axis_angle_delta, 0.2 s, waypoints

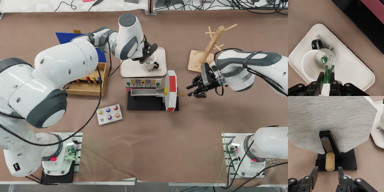R 298 -216 135, -12 67 -73, 98 -2 -18, 40. L 502 53 166, 13 -15 -98, -71 68 -20, 14. Camera -43 27 1046, 32 1 -95, 0 -100 -1

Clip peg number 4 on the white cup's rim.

right position: 0.0 0.0 0.0; rotation: 0.65 0.67 -0.36 0.2; gripper: 4.0
left position: 0.3 -0.2 -1.3; rotation: 0.25 -0.97 0.03 0.4; gripper: 0.0
